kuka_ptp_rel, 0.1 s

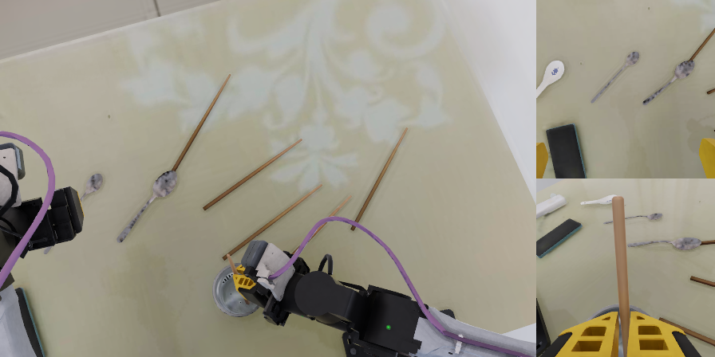R joints 59 41 22 -6 2 12, 150 17 164, 48 76 -43, 79 -59 -17, 4. L joints 13 78 97 -83 5 11, 275 277 298, 44 1 -90, 2 -100 0, 93. Camera 51 -4 1060, 26 -5 -96, -20 -98 0

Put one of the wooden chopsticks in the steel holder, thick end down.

R: PTP_REL {A1 0.07, A2 -0.02, A3 -0.54, A4 0.55, A5 0.06, A6 0.03}
R: GRIP(0.0)
